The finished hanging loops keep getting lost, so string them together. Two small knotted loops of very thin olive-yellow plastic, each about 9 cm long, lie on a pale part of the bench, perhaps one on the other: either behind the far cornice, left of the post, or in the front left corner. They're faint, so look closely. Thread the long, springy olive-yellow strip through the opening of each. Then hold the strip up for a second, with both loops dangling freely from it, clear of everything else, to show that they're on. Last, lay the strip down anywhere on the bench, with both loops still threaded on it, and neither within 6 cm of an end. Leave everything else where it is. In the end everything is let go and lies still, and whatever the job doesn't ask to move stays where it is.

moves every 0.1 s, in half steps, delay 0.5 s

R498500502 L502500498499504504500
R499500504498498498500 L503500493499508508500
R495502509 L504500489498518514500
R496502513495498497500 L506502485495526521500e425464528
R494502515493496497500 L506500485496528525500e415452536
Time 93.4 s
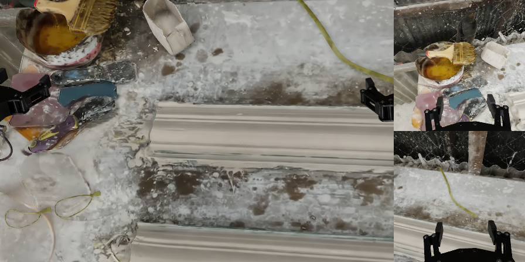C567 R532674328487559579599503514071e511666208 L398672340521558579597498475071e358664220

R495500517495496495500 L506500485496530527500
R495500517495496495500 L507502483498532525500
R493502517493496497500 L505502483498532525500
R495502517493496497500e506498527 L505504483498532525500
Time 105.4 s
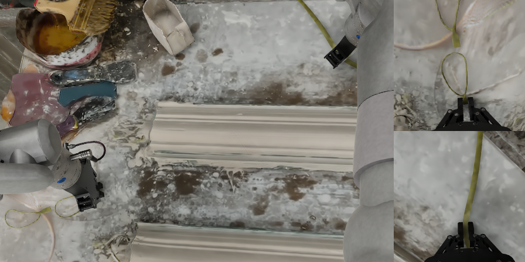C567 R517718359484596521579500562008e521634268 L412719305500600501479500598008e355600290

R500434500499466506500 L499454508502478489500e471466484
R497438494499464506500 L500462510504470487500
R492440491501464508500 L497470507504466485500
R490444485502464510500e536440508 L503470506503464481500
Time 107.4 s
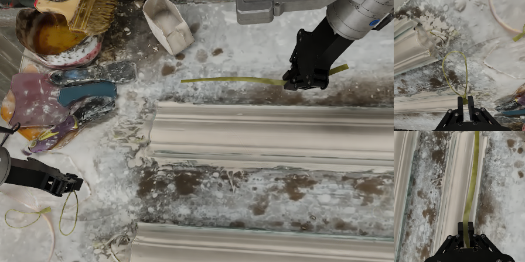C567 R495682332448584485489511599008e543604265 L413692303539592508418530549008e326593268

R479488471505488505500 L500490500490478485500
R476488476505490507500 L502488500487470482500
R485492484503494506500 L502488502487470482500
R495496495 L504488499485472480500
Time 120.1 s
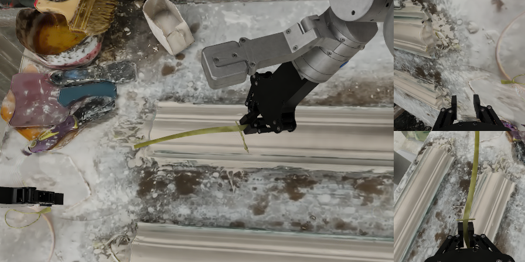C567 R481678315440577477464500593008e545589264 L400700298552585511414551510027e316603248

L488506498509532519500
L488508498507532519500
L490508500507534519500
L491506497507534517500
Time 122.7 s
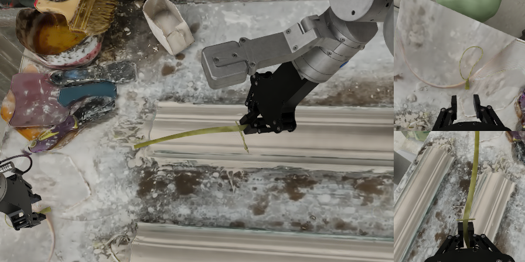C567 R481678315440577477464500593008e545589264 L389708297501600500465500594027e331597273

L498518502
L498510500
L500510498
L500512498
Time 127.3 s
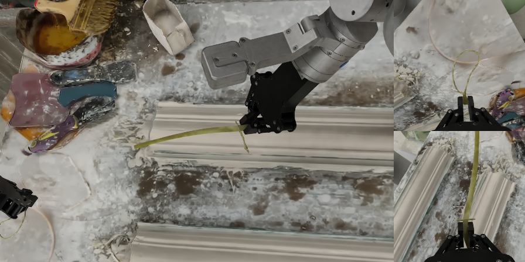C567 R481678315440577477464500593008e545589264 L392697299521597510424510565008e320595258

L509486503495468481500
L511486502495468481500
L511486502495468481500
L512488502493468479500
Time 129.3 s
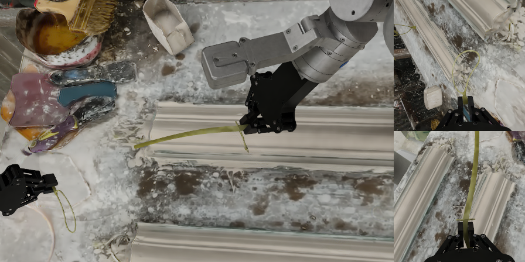C567 R481678315440577477464500593008e545589264 L408684302567567533448573456008e313598238

L522502500479482473500
L522500500479484473500e504520514
L521502503479484473500e506522513
L523502504479484471500
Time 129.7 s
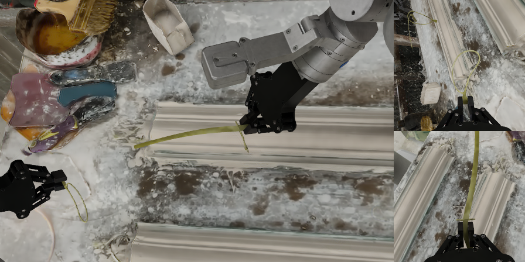C567 R481678315440577477464500593008e545589264 L413683303573558537472574439008e313599240

L523504502479484473500
L525502504479486473500
L525502504477488471500
L523502504477488471500
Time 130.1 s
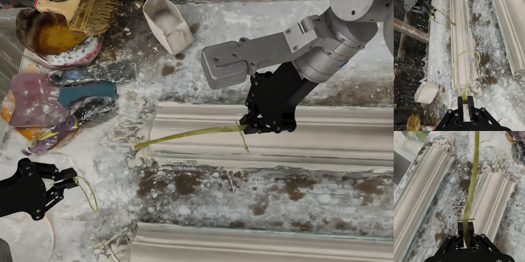C567 R481678315440577477464500593008e545589264 L417683303578548540496568427008e314601243

L523502504477490471500
L525504504477490471500
L526504508479490471500
L525502506479492473500
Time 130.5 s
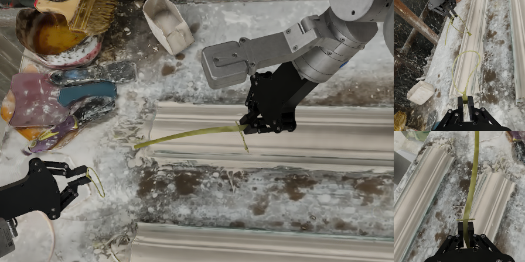C567 R481678315440577477464500593008e545589264 L422683304583537542518554417008e316605248

L521502505480494477500
L516502501487498482500
L515502504490498485500
L513502506487498484500
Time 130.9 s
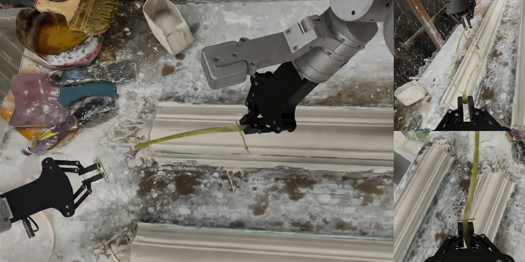C567 R481678315440577477464500593008e545589264 L427683305586526544535533412008e319610253

L515500504487498484500e511524502
L509500503492498489500e506518499
L509498503494498491500
L509500503492498489500
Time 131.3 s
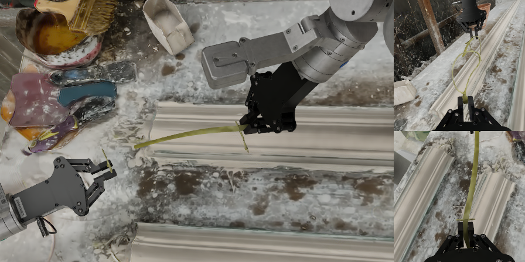C567 R481678315440577477464500593008e545589264 L431683306588518545542515411008e323615257

L506500501495500493500
hold
hold
hold
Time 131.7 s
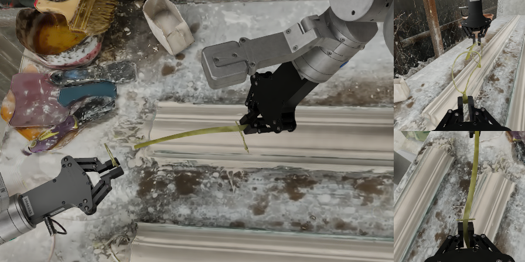C567 R481678315440577477464500593008e545589264 L434683307588513545545504411008e324618258

hold
hold
hold
hold
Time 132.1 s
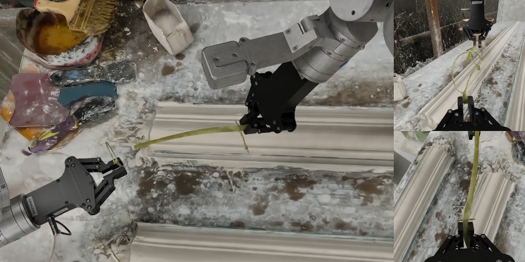C567 R481678315440577477464500593008e545589264 L434683307589511545545500411008e326620259

L507502503
L513504504
L523506504
L529510505
L535508506
L536508508
L538506510
L540506510
L546506511
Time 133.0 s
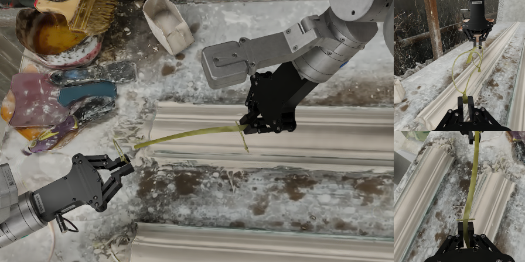C567 R481678315440577477464500593008e545589264 L438684308589510545545500411008e327621261

L551506512
L555506512e532530513
L556506511e534532511
L556510509
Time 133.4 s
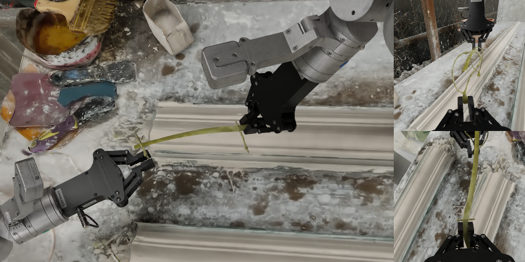C567 R481678315440577477464500593008e545589264 L446685310589510545545500411008e332625265

L556512509
L550518508
L544520507
L530518507
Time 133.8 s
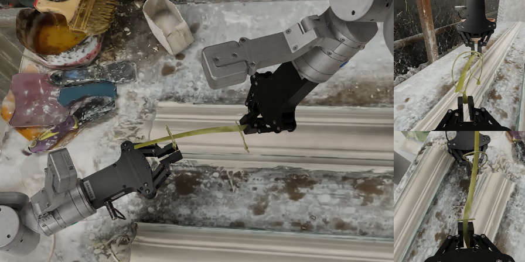C567 R481678315440577477464500593008e545589264 L456686312589511545545500411008e339630269

L523516506
L519516505
L519514503
L514512502
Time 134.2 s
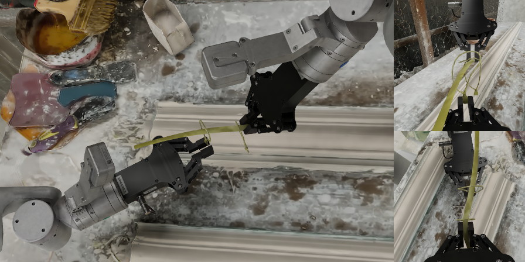C567 R481678315440577477464500593008e545589264 L467689314589510545545500411008e347635272

L512510502
L508506501
L508506501
L510508500
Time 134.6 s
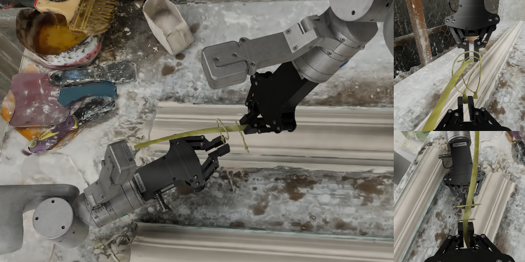C567 R481678315440577477464500593008e545589264 L472692316589510545545500411008e352638273

L512508502
L506504501
Le499508492
Le497508492
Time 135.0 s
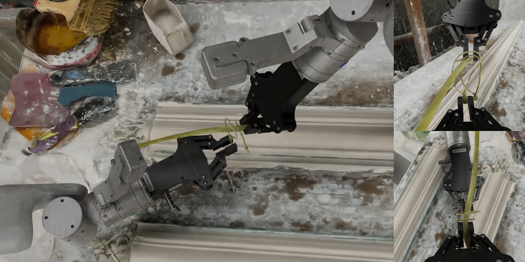C567 R481678315440577477464500593008e545589264 L474693316589511545545500411008e354639273

L498504498
L498504498
L498504498
hold
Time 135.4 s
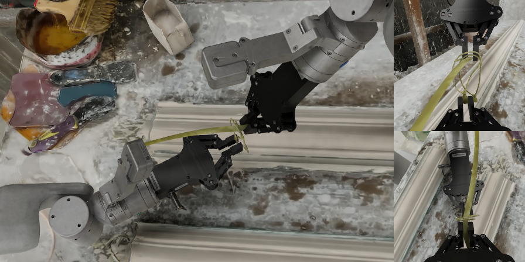C567 R481678315440577477464500593008e545589264 L476694316589510545545500411008e356640273

hold
hold
hold
hold
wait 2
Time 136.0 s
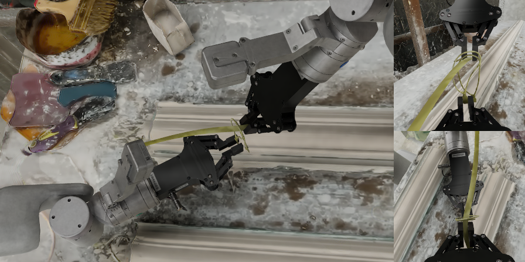C567 R481678315440577477464500593008e545589264 L476694316589510545545500411008e356641273

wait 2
L500500498500500500514
L501502496500500500511
L505502493500500500516
L509504491500500500509
L515502492500500500506
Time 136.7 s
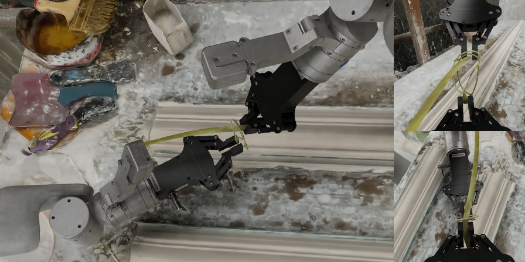C567 R481678315440577477464500593008e545589264 L476694316589510545545500411008e356641272

L519504493
L520502501
L519502505
L511500504500500500495
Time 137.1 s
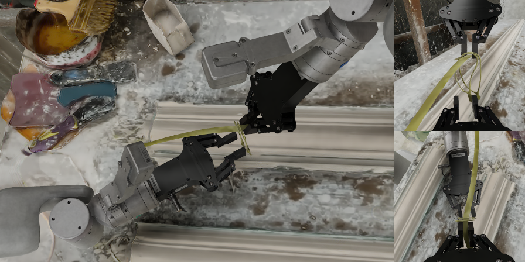C567 R481678315440577477464500593008e545589264 L476695316588511545546500411023e356641272

L506498501500500500495
L504498499500500498494
L504498499500500498494
hold
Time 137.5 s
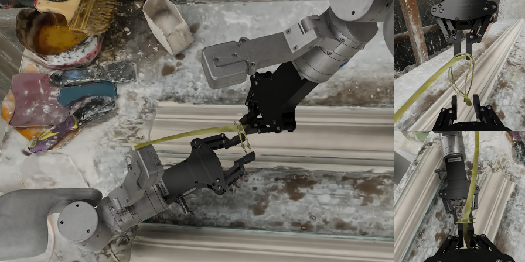C567 R481678315440577477464500593008e545589264 L479696315588511545546500411026e358642272

hold
hold
hold
hold
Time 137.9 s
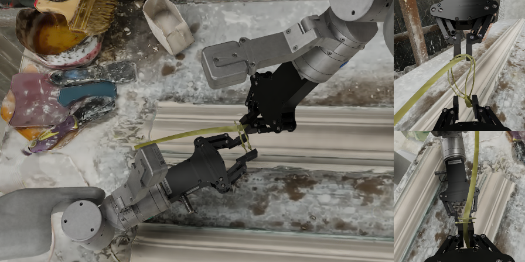C567 R481678315440577477464500593008e545589264 L480696315588511545546500411021e359643273

L500498500500500500495
L500498500500500500495
L500500500500500500494
hold
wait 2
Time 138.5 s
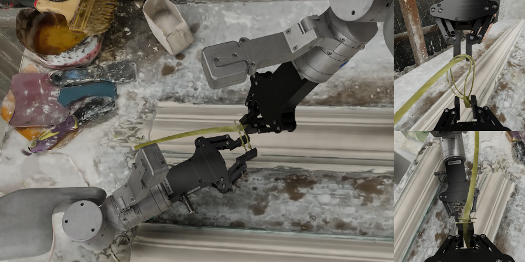C567 R481678315440577477464500593008e545589264 L480696315588511545546500411017e360643273

hold
hold
L500498500500500500495
L500498500500500500495
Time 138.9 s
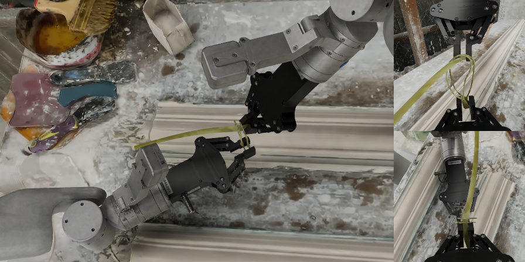C567 R481678315440577477464500593008e545589264 L480696315588511545546500411011e360643273

L500496500500500500495
L500496500500500500495
L498494500500500500495
L498494502500500500507
L494494501
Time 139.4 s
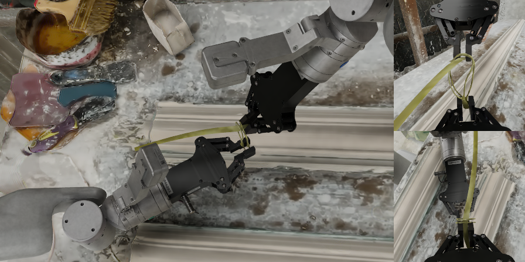C567 R481678315440577477464500593008e545589264 L480696315588511545546500411010e359643273

L490494500
L484494499500502502500
L480494499500504502500
L477496498500512500500
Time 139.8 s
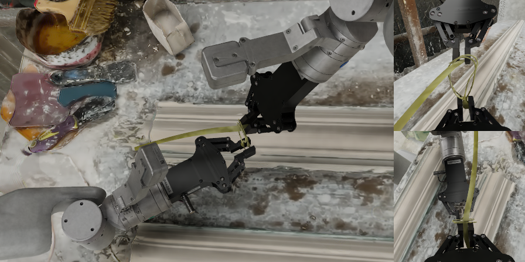C567 R481678315440577477464500593008e545589264 L481695315589510545545500411009e359642273

L479498497500516500500
L478500503502512502500
L480500503502514502500
L482502501500518500500
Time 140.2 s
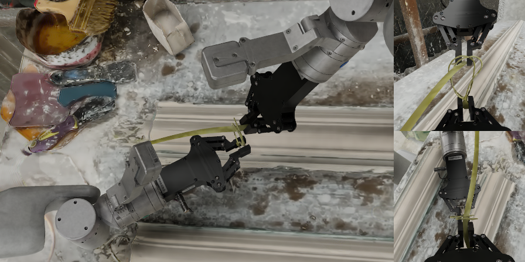C567 R481678315440577477464500593008e545589264 L479693315589511544545500411009e357641273

L485502504500514500500
L486504504500508502500
L488504502500508502500
L490504504e495504495
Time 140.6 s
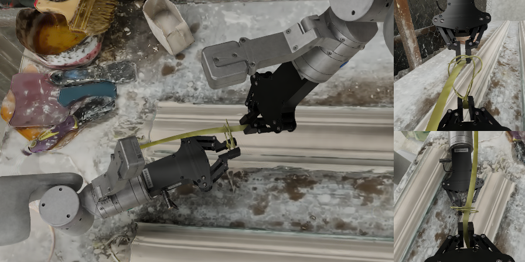C567 R481678315440577477464500593008e545589264 L475692314593510534535500406009e354638274

L495502505e497506492
L496504503
L498504500
L498504500
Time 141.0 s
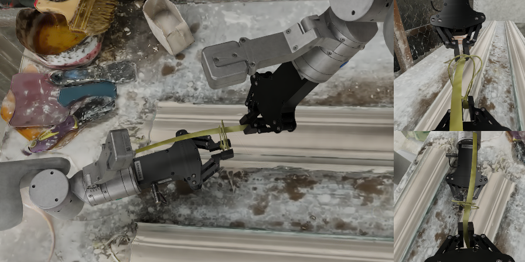C567 R481678315440577477464500593008e545589264 L473692314596510525525499403009e353636275

hold
hold
hold
hold
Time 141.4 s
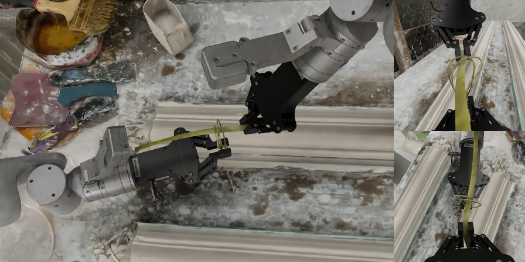C567 R481678315440577477464500593008e545589264 L472692314597511524524500403009e352637274

hold
hold
hold
hold
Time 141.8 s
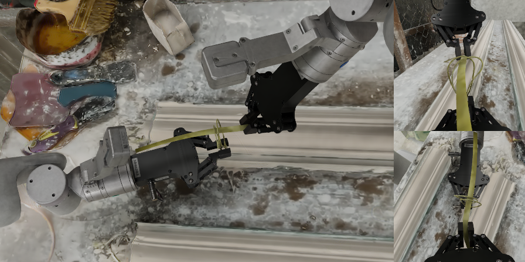C567 R481678315440577477464500593008e545589264 L472692314596511524524500403009e352637274

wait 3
L500500500500500500514
hold
L500502500500500500511
hold
L498502498500500500506
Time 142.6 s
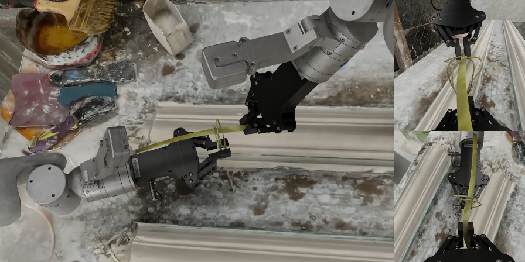C567 R481678315440577477464500593008e545589264 L472693314596511524524500403009e352637274

L495504497500500500506
L483506495
L470506493
L451506486
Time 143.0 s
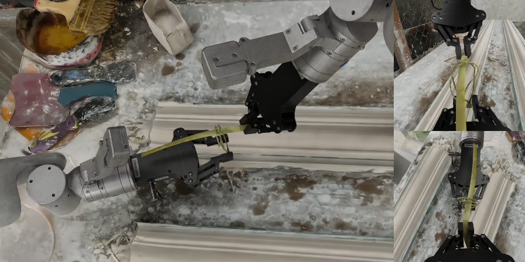C567 R481678315440577477464500593008e545589264 L472693314596511524524500403022e352637274

L436506480
L457506487
L459502486
L446496480
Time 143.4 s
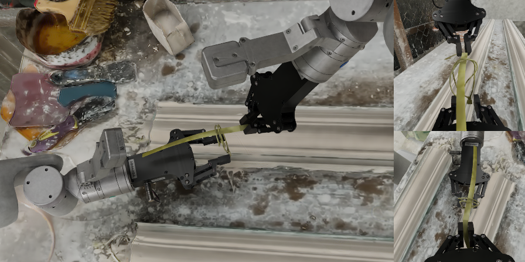C567 R481678315440577477464500593008e545589264 L470694314596511524524500403028e351637273

L445502486
L445496484e463490469
L438488480e456486465
L445490488
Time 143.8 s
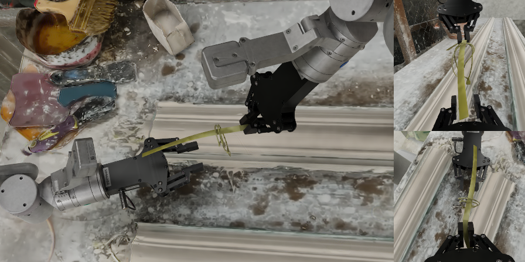C567 R481678315440577477464500593008e545589264 L460695312596511524524500403028e344634270

L449486486
L445480483
L445484488
L456484491
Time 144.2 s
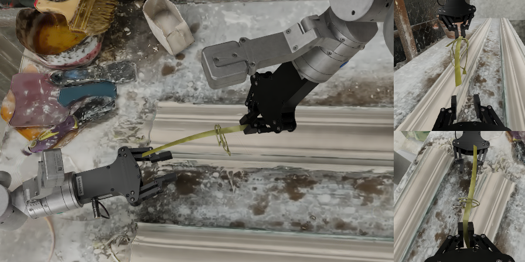C567 R481678315440577477464500593008e545589264 L448694308596511524524500403028e337631265

L464486492
L468490493
L475490494
L481490495
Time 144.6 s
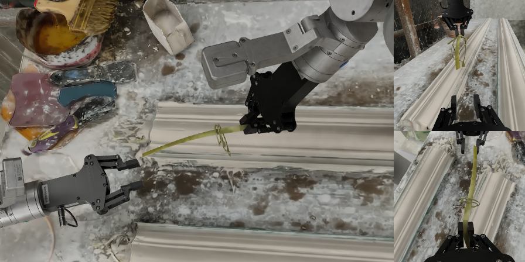C567 R481678315440577477464500593008e545589264 L436692305596512524524500403028e329627260

L487492496
L489494496
L489494496
L487492496
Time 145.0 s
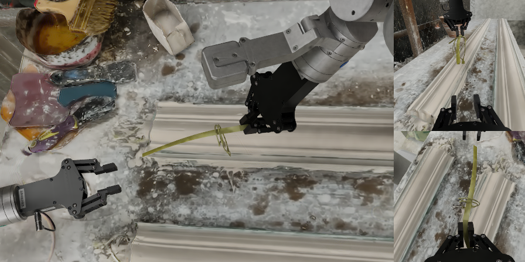C567 R481678315440577477464500593008e545589264 L429690304596512524524500403028e325623256

L487492496
L491494497
L498496498
hold
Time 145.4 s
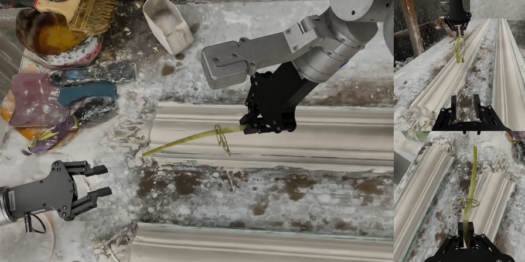C567 R481678315440577477464500593008e545589264 L426689303596512524524500403028e324622255

hold
hold
hold
hold
